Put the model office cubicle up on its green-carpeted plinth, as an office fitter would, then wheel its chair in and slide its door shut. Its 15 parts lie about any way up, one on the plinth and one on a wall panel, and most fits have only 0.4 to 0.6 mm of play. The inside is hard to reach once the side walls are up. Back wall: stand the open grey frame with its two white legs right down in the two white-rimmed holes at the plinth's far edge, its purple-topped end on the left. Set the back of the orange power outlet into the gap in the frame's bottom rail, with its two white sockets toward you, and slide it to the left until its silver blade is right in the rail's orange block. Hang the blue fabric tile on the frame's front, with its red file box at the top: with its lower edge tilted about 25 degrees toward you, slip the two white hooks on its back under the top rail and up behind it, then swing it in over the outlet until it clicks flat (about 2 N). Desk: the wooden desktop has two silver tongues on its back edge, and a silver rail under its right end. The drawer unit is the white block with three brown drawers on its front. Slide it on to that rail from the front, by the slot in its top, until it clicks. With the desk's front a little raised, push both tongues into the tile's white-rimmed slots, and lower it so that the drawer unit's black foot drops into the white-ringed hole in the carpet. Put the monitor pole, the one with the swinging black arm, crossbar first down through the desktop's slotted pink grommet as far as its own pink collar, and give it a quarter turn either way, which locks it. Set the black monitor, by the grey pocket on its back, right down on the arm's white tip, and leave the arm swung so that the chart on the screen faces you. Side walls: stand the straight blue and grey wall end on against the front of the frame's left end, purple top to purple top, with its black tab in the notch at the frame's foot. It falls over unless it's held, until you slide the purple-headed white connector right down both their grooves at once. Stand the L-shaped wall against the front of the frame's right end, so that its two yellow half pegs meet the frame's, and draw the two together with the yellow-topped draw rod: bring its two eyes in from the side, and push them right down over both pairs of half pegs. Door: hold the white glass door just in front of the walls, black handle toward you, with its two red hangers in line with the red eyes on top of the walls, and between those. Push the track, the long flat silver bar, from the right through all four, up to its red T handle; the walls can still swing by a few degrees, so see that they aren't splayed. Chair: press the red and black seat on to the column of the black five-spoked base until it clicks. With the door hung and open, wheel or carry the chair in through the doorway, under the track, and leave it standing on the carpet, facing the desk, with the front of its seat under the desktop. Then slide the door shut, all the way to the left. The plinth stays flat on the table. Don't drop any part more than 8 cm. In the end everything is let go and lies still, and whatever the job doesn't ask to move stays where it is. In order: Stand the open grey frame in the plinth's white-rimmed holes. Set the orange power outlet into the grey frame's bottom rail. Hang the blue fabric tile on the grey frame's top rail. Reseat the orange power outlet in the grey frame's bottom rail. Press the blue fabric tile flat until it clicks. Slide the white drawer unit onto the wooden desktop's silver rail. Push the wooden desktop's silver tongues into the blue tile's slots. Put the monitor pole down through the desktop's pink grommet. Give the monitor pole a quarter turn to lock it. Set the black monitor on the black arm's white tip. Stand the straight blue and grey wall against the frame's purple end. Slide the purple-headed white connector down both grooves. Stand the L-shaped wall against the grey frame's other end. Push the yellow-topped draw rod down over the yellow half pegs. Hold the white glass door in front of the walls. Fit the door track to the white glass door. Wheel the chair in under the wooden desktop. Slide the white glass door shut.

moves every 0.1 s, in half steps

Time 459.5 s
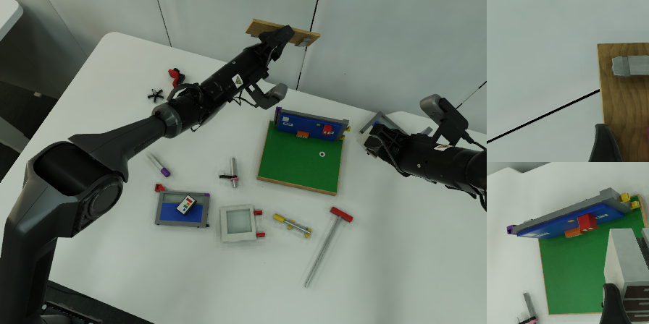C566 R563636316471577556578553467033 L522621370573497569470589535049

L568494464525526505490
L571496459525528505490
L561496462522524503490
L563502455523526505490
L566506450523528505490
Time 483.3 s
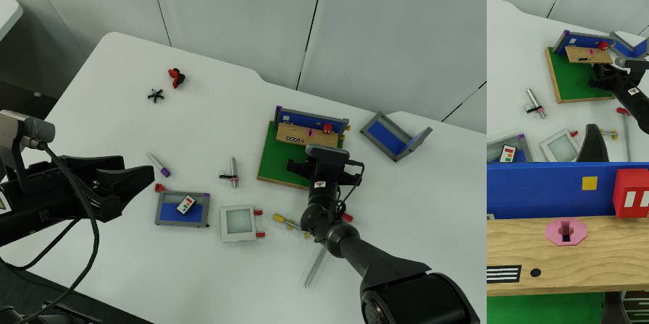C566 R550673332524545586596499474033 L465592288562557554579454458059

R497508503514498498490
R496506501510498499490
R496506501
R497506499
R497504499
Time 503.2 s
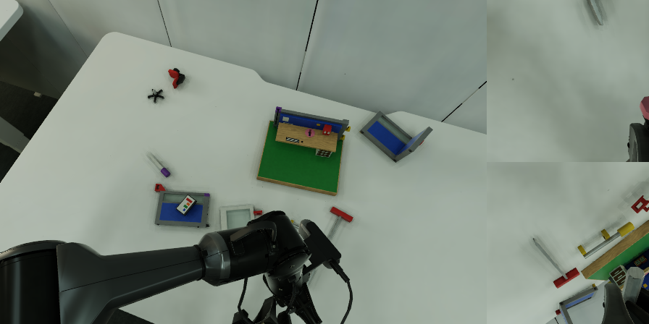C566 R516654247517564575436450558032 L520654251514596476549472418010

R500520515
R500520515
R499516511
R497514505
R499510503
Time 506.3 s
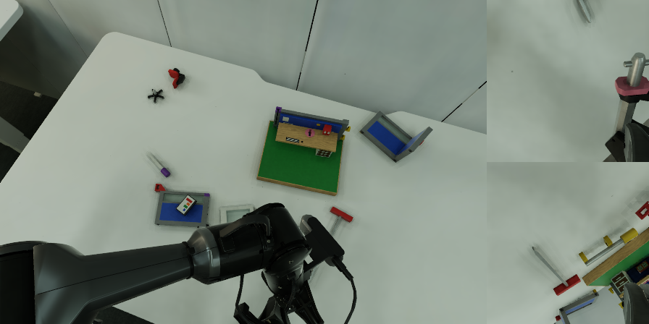C566 R516657249516565574435450558009 L520645252516596476549471418014

R487504511496506514491 L482452548507486489500
R473510521491512526491 L474446558508480485500
R475508521493512525491 L476464550505484490500
R473506521493512525491 L476464552507482487500
R474506523493514525491 L473460555508480485500
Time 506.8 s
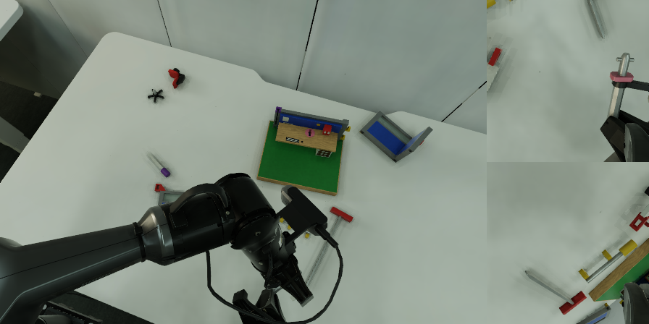C566 R513658253512570570446445564009 L515635261526595481555469422014

R471506526492514528491 L470452558509478482500
R469504529493516532491 L464446560510476480500
R469502529493516532491 L461446561510474480500
R469502529493514532491 L461450554509474482500
R469498533493514532491 L458452553511474482500
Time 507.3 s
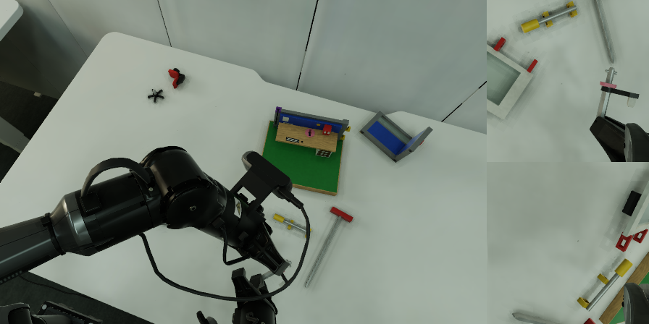C566 R508659259505575566464440571009 L507623271541591492562467429014

R470496537494516533491 L456450552510474480500
R470494537495514531491 L457456549511476482500
R470492539496514533491 L452454549513474481500
R472488543494516535491 L447454546513474481500
R473488540496514533491 L452458540513476481500
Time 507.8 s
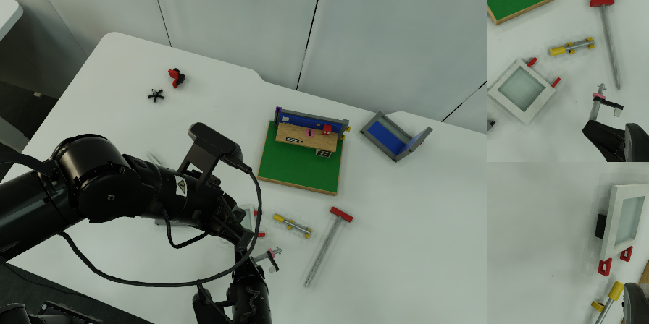C566 R503658267496577563485437576009 L497612279552585507568463437014

R474482544496514533491 L448458540513474481500
R473480548496514535491 L443458539515474481500
R476480543498512532491 L448464535514476483500
R478476549498514534491 L445464532515474483500
R478470555499514538491 L439462532517472482500
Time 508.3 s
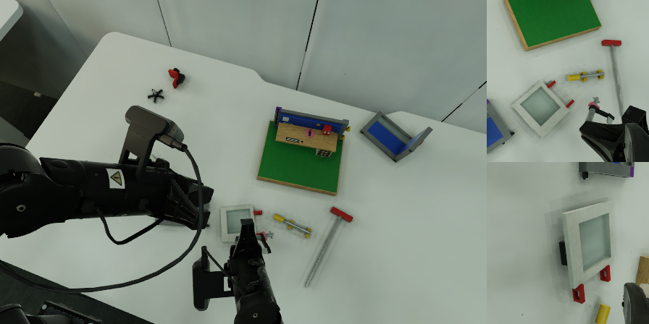C566 R500655277487576563505437577009 L485604284560576524573460445014

R480472548500512532491 L446468528514476483500
R483468554501512535491 L441468527515476483500
R486462561501512537491 L434466525517472482500
R487466550502510533491 L448472521517478486500
R491464557502510533491 L445472518519476486500
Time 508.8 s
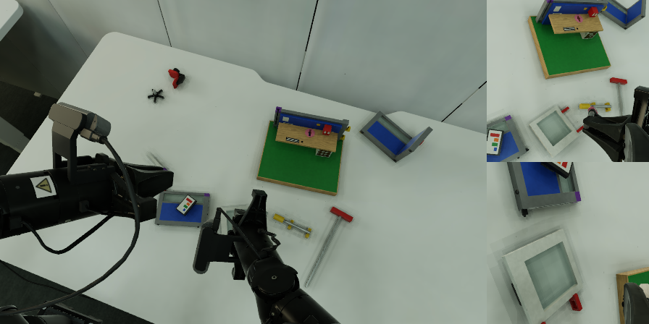C566 R498650288478572565525440576009 L474597287563566540576456452014

R496462566501512537491 L436472516520472483500
R494468554501508531491 L446478515517476486500
R506474559498510534491 L469486514510486493500
R515480567497512537491 L487496512503492497500
R509484554498510532491 L495500510
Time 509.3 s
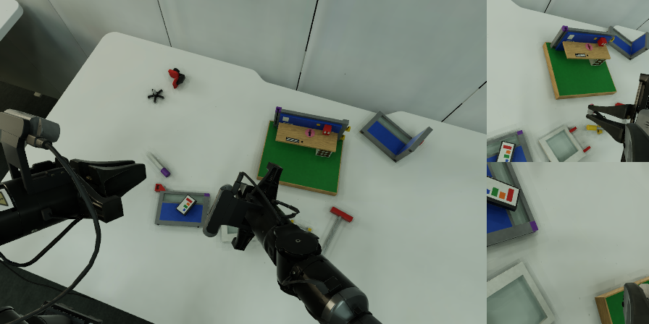C566 R501646301468566568544448573009 L466593288563558552578454457014

R518486557496512535491 L496502508
R524490562497512537491 L496502508
R517490553498510532491 L497502509
R528488556498512534491 L496502508
R536486560497512537491 L498500507
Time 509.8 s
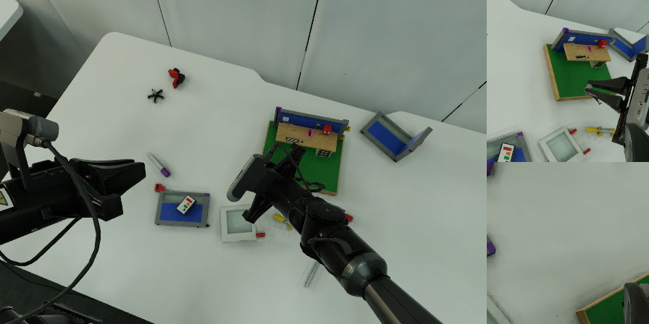C566 R507647313462561569561460569009 L465593288562557553578454458014

R530484554499508536491 L499502504
R540482554499510536491
R546482553500508534491
R543482549502508533491
R549480548502508533491
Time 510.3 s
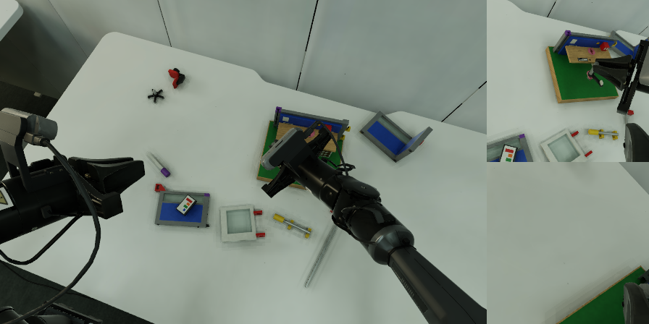C566 R518646324456554572574476563009 L465593289562557554579454458014

R554478546503508535491
R556476545503508537491
R562476543505508534491
R561476539506508532491
R552476532505506528491
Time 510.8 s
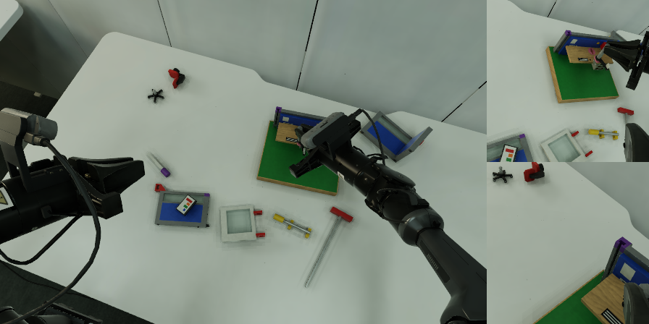C566 R532645333452544576582491557009 L465593289562557554579454458014

R541480529505504523491
R530484528504502520491
R522488524505500515491
R509488516504500511491
R502490514503498510491
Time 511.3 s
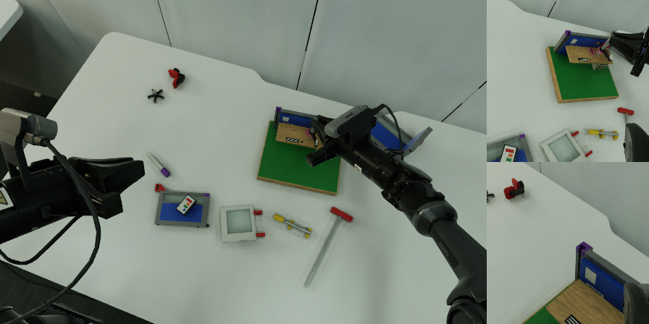C566 R539646338451538578584498554009 L465593289562557554579454458014

R499492515504498507491
R497494516504498505491
R499496515503496503491
R500494515
R500494515504498505491
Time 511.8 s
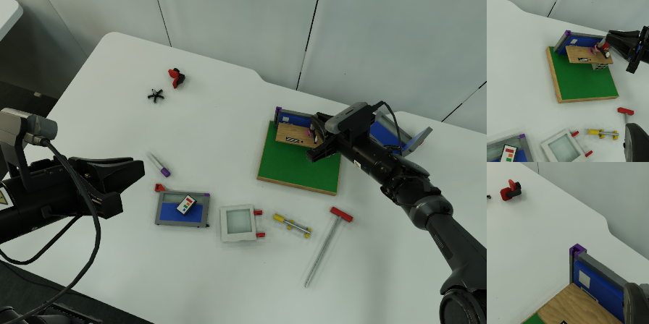C566 R539647340450538578584499554009 L465593289562557554579454458014

R499494511504498505491
R496490508
R495488504
R494488502
R494488502
R494488502
